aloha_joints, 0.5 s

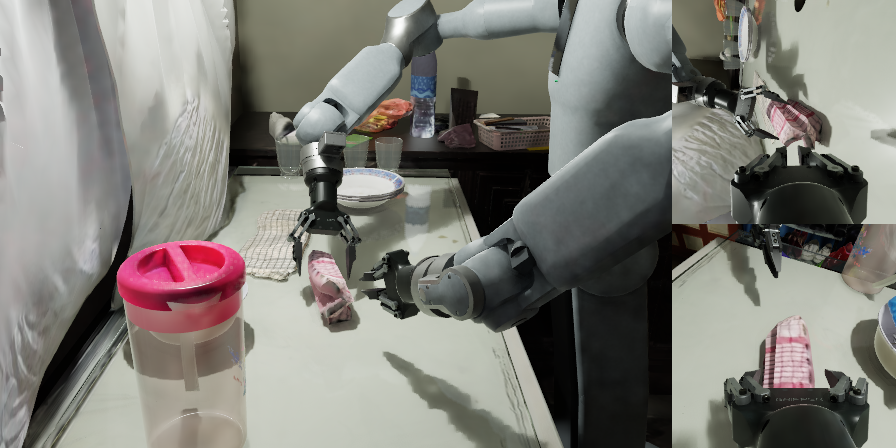R joints 12 67 -79 76 43 -1 -39, 469 105 48, -8 70 -71, 94 29 17, 84. L joints 89 3 -1 -107 38 -19 -26, 393 237 101, 51 -75 -42, -24 34 -91, 15. Camera 359 1105 553, 8 -92 -38, -100 -9 0
[1.554, 0.060, -0.018, -1.868, 0.656, -0.323, -0.461, 0.15, 0.202, 1.174, -1.387, 1.328, 0.758, -0.022, -0.677, 0.82]

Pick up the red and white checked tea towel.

[1.554, 0.060, -0.018, -1.868, 0.656, -0.324, -0.461, 0.16, 0.201, 1.174, -1.388, 1.333, 0.758, -0.022, -0.673, 0.71]
